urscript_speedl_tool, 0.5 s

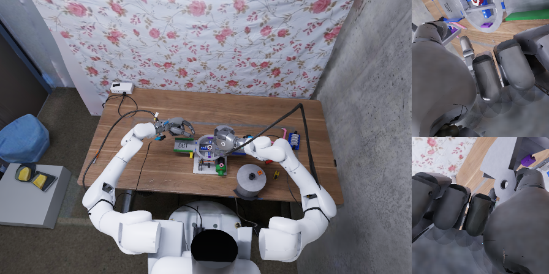R 120 1035 618, 11 52 84, 99 3 -14, 37, tips -60 -141 229, -59 -190 232, -21 -142 134, -1 -145 130, 17 -145 120. L -44 1061 643, 70 55 -45, 18 47 86, 23, tips -75 150 215, -75 183 215, -35 150 115, -15 151 116, 7 157 113. Camera 1264, 2 86 51, 100 -2 0

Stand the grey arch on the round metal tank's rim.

speedl(in_tool([-0.015, -0.091, 0.012, 0.09, -0.06, -0.06]), a=5) # right
rq_move(255) # right
set_thumb([0.000, 0.000, 0.000]) # right
set_index([0.000, 0.000, 0.000]) # right
set_middle([0.000, 0.000, 0.000]) # right
set_ring([0.000, 0.000, 0.000]) # right
set_little([0.000, 0.000, 0.000]) # right
speedl(in_tool([0.000, 0.000, 0.000, 0.00, 0.00, 0.00]), a=5) # left
rq_move(188) # left
set_thumb([0.000, 0.000, 0.000]) # left
set_index([0.000, 0.000, 0.000]) # left
set_middle([0.000, 0.000, 0.000]) # left
set_ring([0.000, 0.000, 0.000]) # left
set_little([0.000, 0.000, 0.000]) # left
